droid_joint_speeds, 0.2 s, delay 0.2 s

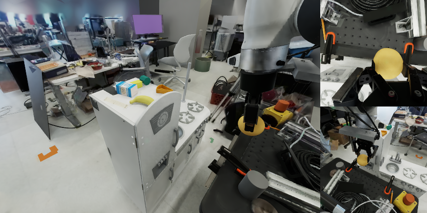R joints 9 -1 1 -157 0 143 -1, 329 60 108, -24 -3 -97, -18 98 1, 57. Camera 313 466 373, 58 -58 -57, -70 -71 1

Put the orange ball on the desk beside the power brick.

[-0.03, 0.10, -0.03, -0.22, -0.05, 0.27, -0.11, 0.81]
